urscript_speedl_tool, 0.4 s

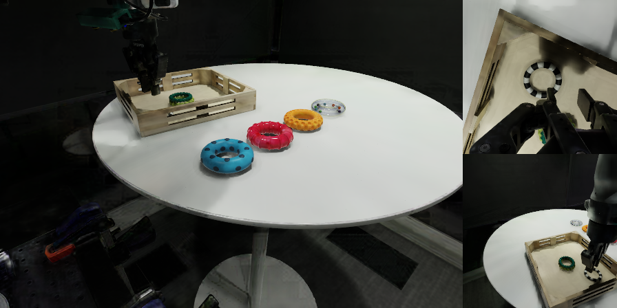R -198 204 635, 1 100 0, -78 0 63, 34. Camera 274, -1 53 85, 100 2 0

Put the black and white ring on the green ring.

speedl(in_tool([0.003, 0.000, 0.079, 0.00, 0.00, 0.00]), a=5)
rq_move(157)
